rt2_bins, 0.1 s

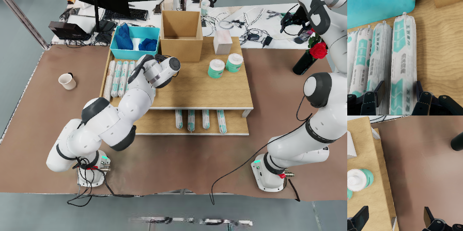R 601 -570 495, 6 4 -100, -19 -98 -5, 88. L 527 187 201, 41 42 -81, 2 -89 -45, 53. Camera -279 26 1223, 45 2 -89, 2 -100 -1

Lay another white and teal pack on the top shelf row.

0 128 128 128 128 128 128 1 128 130 129 131 127 127 106
